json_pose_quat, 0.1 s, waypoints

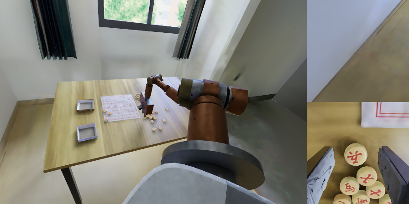R 458 -763 47, 1 0 -100, 75 -67 0, 32. L 611 472 -73, 65 2 -76, 2 -100 -1, 84. Base. Head -62 45. Camera 140 -46 778, 28 -74 -61, -87 -47 17
{"right": {"position": [0.458, -0.763, 0.047], "rotation": [0.000, -0.913, -0.408, -0.003], "gripper": 0.032}, "left": {"position": [0.611, 0.472, -0.073], "rotation": [0.006, -0.939, -0.006, -0.344], "gripper": 0.084}, "base": [0.000, 0.000, 0.000], "head": [-1.076, 0.785]}

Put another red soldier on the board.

{"right": {"position": [0.409, -0.790, 0.049], "rotation": [-0.001, -0.912, -0.410, -0.002], "gripper": 0.031}, "left": {"position": [0.611, 0.471, -0.073], "rotation": [0.006, -0.939, -0.007, -0.344]}, "base": [0.000, 0.000, 0.001], "head": [-1.074, 0.785]}
